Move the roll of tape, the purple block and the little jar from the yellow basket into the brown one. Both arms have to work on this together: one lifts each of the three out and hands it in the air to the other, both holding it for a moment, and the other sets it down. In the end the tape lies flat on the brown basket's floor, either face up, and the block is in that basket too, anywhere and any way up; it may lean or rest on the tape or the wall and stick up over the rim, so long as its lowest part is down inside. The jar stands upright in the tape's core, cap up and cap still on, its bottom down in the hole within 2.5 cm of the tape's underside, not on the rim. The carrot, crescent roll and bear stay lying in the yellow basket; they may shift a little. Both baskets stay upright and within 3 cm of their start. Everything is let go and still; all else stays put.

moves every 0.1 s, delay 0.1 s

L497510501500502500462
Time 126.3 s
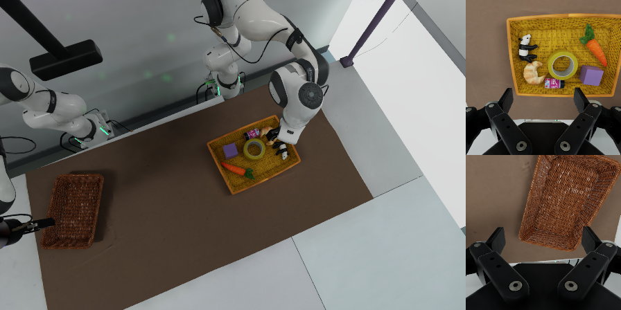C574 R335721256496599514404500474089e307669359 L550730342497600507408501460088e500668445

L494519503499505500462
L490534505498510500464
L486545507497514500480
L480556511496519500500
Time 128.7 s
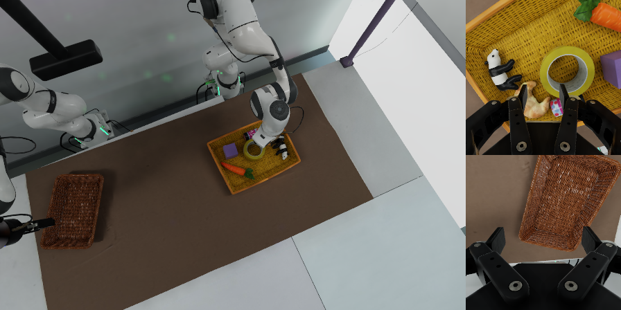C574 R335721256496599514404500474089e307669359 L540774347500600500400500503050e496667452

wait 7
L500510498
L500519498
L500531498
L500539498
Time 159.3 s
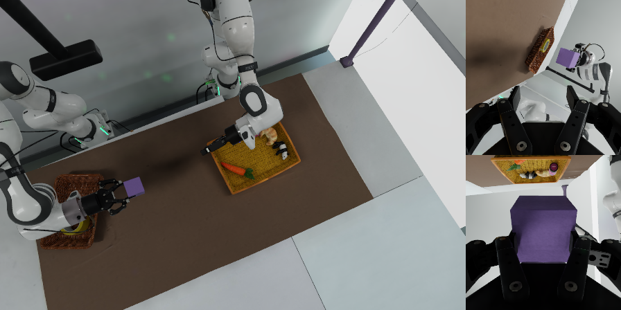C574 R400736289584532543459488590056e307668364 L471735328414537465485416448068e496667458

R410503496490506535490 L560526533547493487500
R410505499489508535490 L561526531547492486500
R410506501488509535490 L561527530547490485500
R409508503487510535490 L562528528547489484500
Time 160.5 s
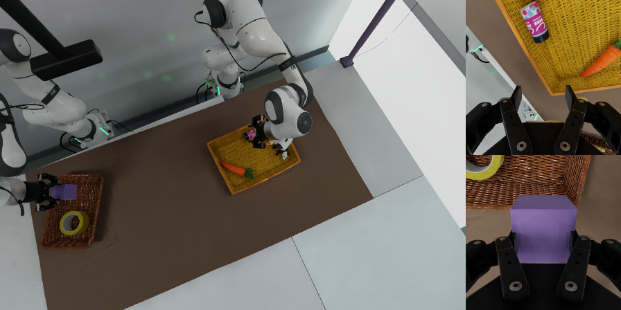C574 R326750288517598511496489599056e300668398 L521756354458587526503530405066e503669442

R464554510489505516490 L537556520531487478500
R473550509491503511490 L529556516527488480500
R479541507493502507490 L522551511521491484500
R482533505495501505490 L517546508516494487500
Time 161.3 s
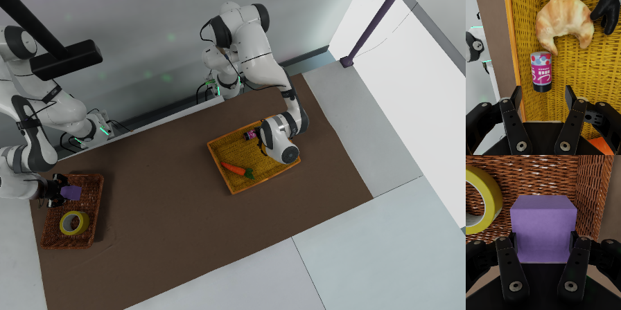C574 R317773291503600503502497600056e303669402 L530779359476583550528556422066e508675426

R490500500496500503490 L513504507505499496500
R490500500496500503490 L512505508505499496500
R491500501497500503490 L510505507504499498500
R493499503498500502490 L506504506503499499500
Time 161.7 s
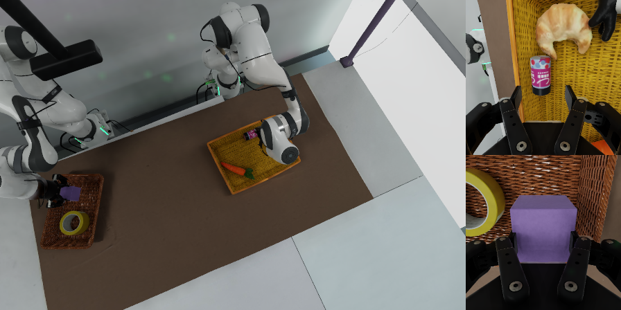C574 R316774290502600502502498600056e303669402 L532780359478583551530556423066e508675426

R496497503 L504502504
R498497503 L502500502
R499497502
hold
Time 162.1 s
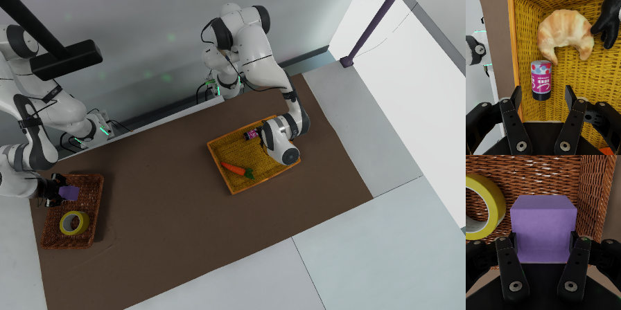C574 R315773291500600500502500600056e304670404 L533781360478582553531557424066e508675425

hold
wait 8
R501511501 L496508505
R500521502 L493515509
R500533502 L490525515
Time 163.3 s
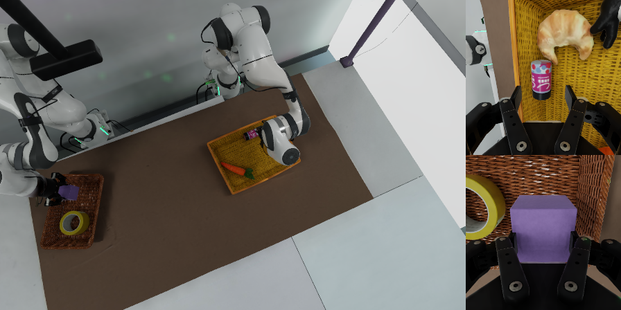C574 R314773291500600500502500600056e304670405 L533780360478582553531557424066e508675425

R501542501 L488533519
R502545499 L488535521
R503544498 L488533521
R503539497 L489527519
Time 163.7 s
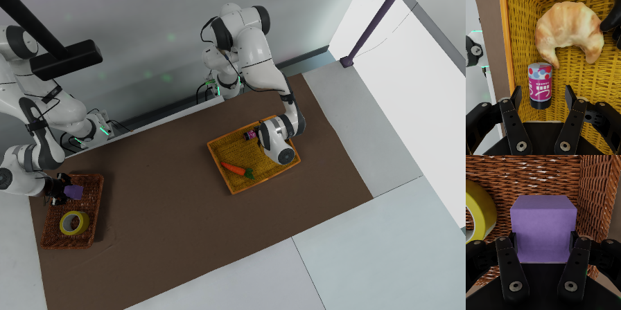C574 R313784293499600500502500600056e304669402 L531789365478581554530559425066e508675425

R504533496 L491522517
R504526496 L492516514
R504520496 L493512512
R504514496 L495507508
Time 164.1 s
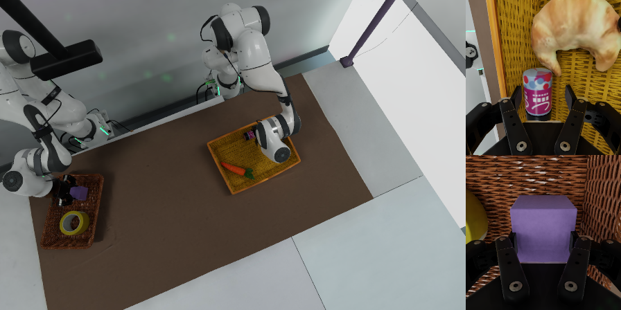C574 R313793293499600501502499600056e304668396 L529796369478580555530559425066e508675425

R504509496 L496503506
R504506496 L496503506
R504504496 L496503505
R504504497 L496503505498499499460
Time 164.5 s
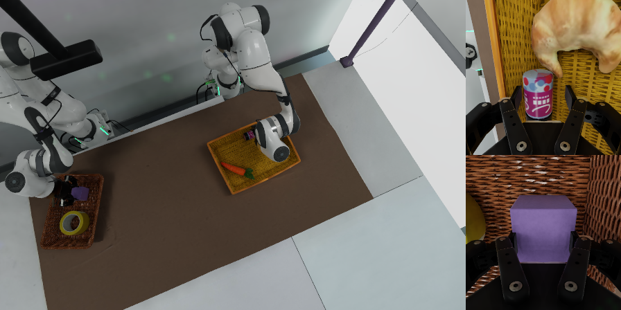C574 R313795293499600501502499600056e304667394 L529796369478581555530559425066e508675425

R504504497 L496503505498499499460
R503504498500500499529 L496502505498499500460
R503503499500500499529 L497500502499499500460
R503501500500500499529 L498499501499499500460
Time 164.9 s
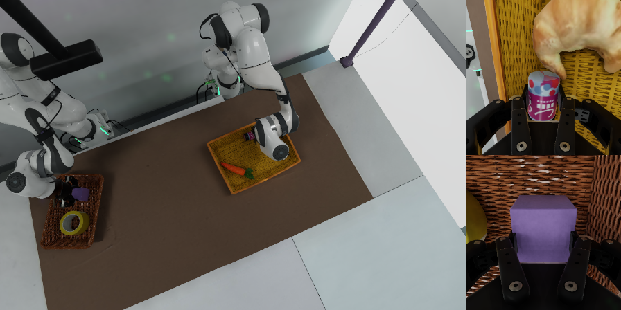C574 R314796292499600500502500600059e304667393 L529797370479582553531558424042e508674427

R503500500500500499522 L498499501500499501460
R502499500500501499510 L498499500501499501460
R502498500 L498499500
R502498500
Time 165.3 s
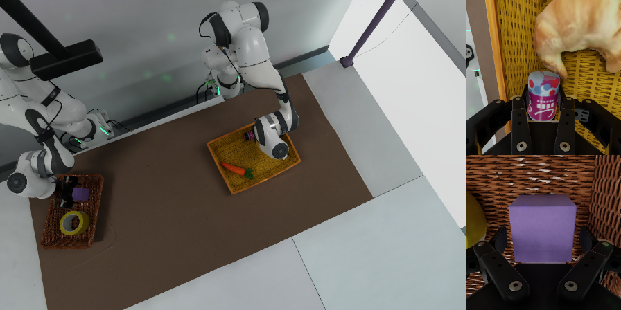C574 R314796292500600500502500600085e304667392 L528797370479582553531557424042e507674427

R501498500
hold
hold
hold
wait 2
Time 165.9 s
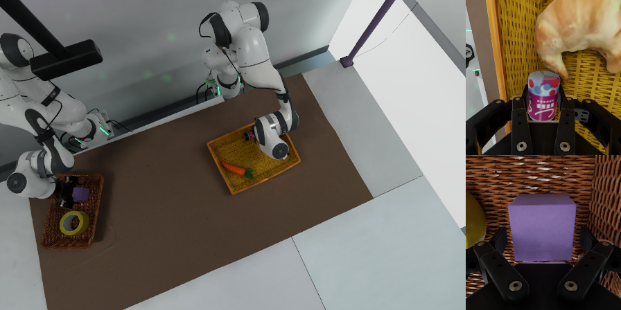C574 R314796292500600500503500600085e304667392 L528797371479582553532557424042e507674427

L499500498
L500500497
L500500497
L500500497
L501500497
R500489501 L502492495
R500480501 L503484492
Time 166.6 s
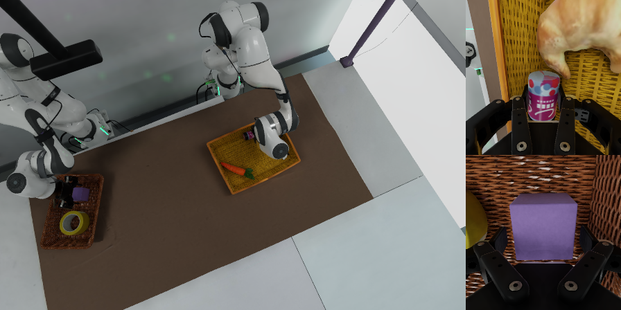C574 R314796292500600500502500600085e304667393 L528796371478581554531558425042e507674427

R500462502 L506470488
R499448503 L508459485
R501430504499498500500 L509444481497500500490
R503418504499497500500 L509433478495500501490
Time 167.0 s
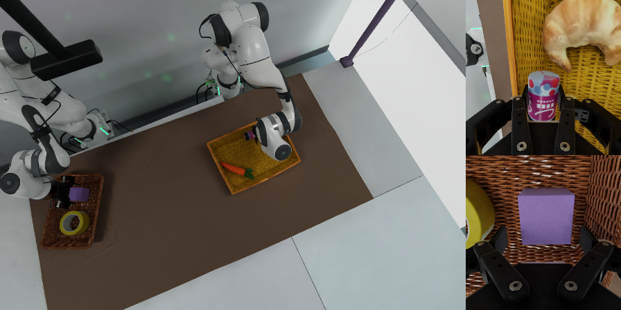C574 R315789291500600501502499600085e304668396 L528791369477581555531559426042e507674427

R514411504499494500500 L500423473488497506490
R526409504499492500500 L491418468482494511490
R545418503500489500500 L473425464476492516490
R559428501500488500500 L459435463473490519490
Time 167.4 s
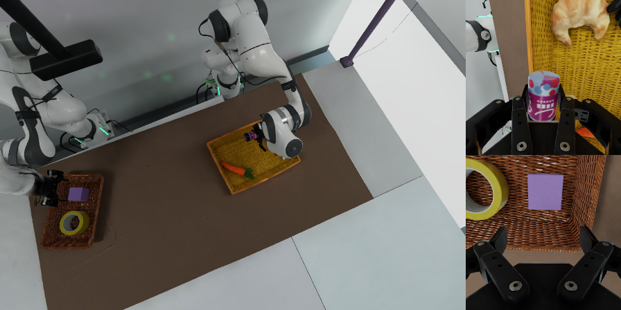C574 R321761292500600500497500600085e303671408 L526768358467583545531554422042e506672432

R572442499501488501488 L443452463472489521490
R578451498502488501488 L434465464471489522490
R582458495503488501489 L428477465470488523490
R584462491504489501500 L425483468469487523490
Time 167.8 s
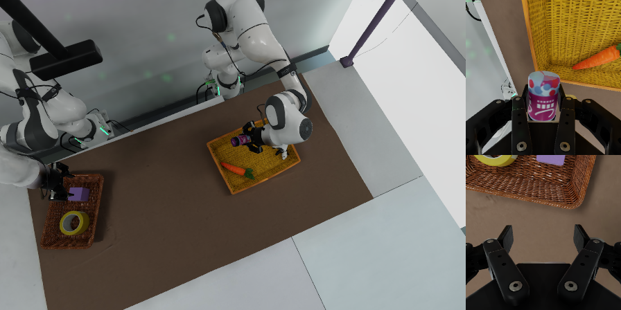C574 R340742293501600497485503599073e303671409 L511751346445581520529541414042e504669439

R585463488504489501500 L423485470469486523490
R586463486505489501500 L422485471470485524490
R588464489505489501500 L422485472471485524490
R588465491504489501500 L424486473472486523490
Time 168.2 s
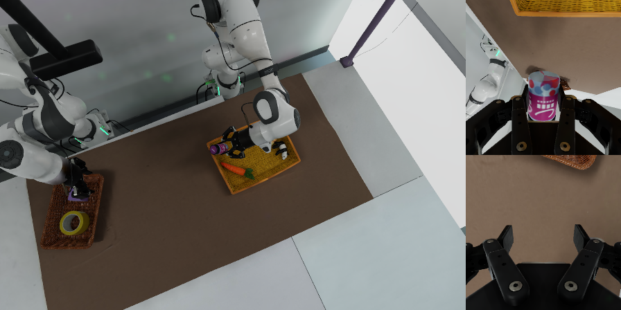C574 R370728294501600496470504595073e306668397 L483742331419557485532522408042e499667447

R588470496504490501500 L425489472474487522490
R587474500503490502500 L427492471476487521490
R580481503502491504500 L432496472479488519490
R575486505501492504500 L438501472482490516490
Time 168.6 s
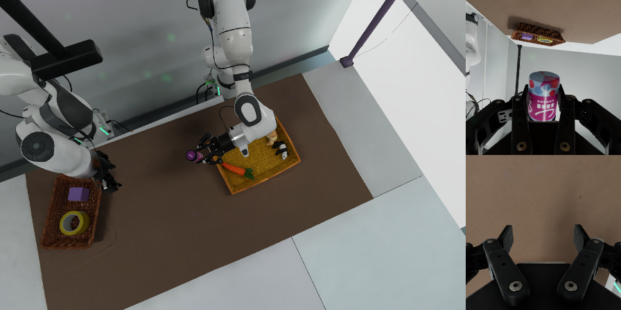C574 R398718298503600499459502591073e312667382 L458735320410524463540508409042e496667450

R566492504500495504500 L447506474486492513490
R558495503500496503500 L454509473488494510490
R546499500500499503500 L462511476493495505490
R538501498 L468510478496497501490
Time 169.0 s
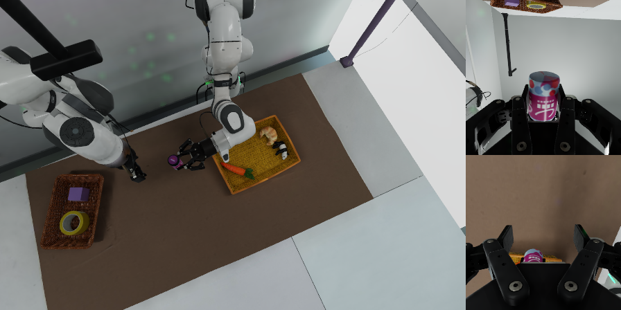C574 R419714306502600500452501588073e319669368 L441733313411500454546502411042e495668444

R522503491499501503500 L479508483499498498490
R511504486499502503500 L489506489499498496490
R502504482498502503500 L496507493499498496490
R498504481498502503500 L499507497500498496490
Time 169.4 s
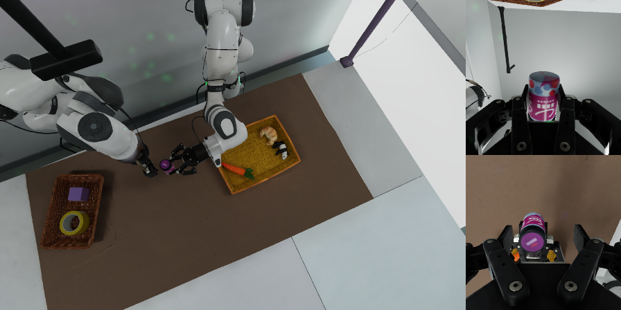C574 R427713309503600502451500587073e323671362 L434734309411497454546502411042e494669439

R497504482498502503500 L499508498500498496490
R497505483498502503500 L499508498500498496490
R498505485498502503500 L498507499500499497490
R500505490 L498504500
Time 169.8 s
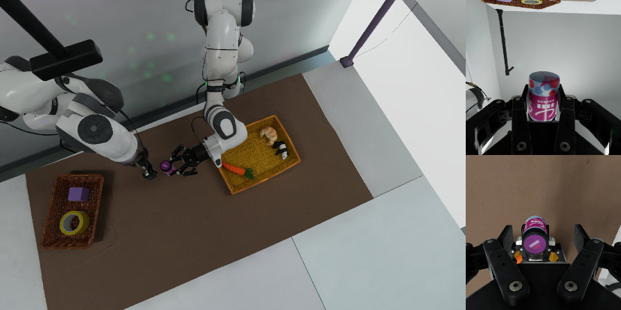C574 R427713307502600501452500587073e324672361 L434734308412499453547501412042e494669439

R501503495 L498502500
hold
R500498501
R499498502
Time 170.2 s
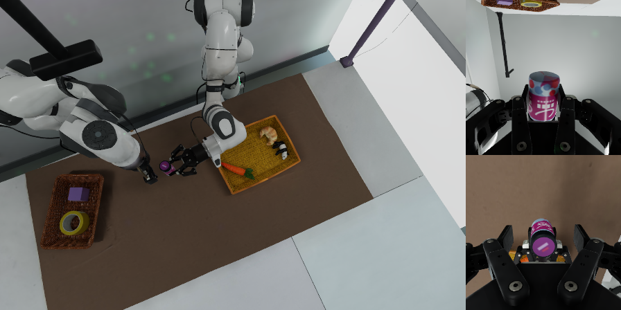C574 R427715304500600501453499588073e325673358 L434736308412500452548500412042e494669439

R498498501
R498499501
R498500500
R498500500
R498500500
R498500500
R498500500
R506501504
R514502509
R523506513
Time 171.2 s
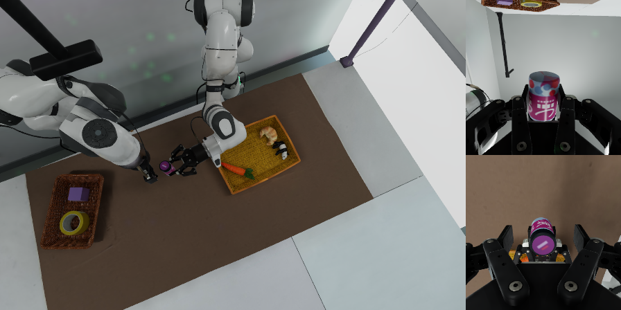C574 R427714304500600500453500588073e326673358 L434736308412500452548500412042e494669439

R531510516
R529519511
R524526506
R518529499502499498500
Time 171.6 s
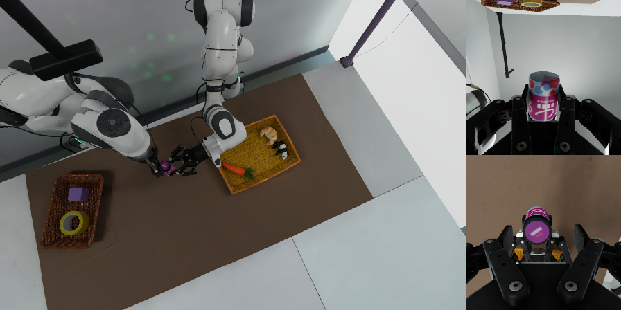C574 R433717310498600499453500588073e328674358 L434736308412500452548500412042e494669439

R513528496
R508525497
R505521498
R503514498
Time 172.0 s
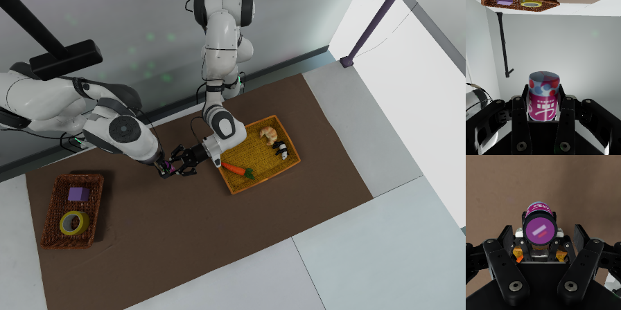C574 R436723310498600500452499588073e329675357 L434735308412500452548500412042e494669439

R502509497
R502506497
R502505497
R502505497500501498460
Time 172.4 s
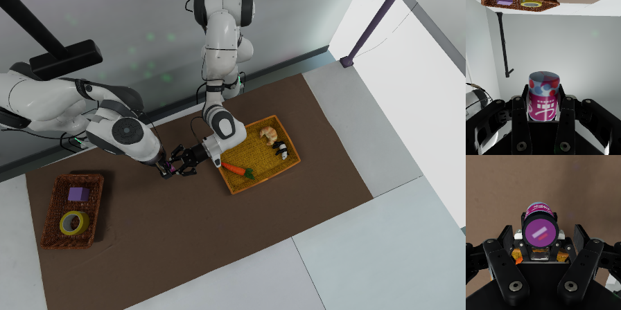C574 R436725310498600500452499588073e329675357 L434736308412500452548500412042e494669439

R502505497500500498460
R500505498501500499460
R499503500501500499460
R499501501501500499460
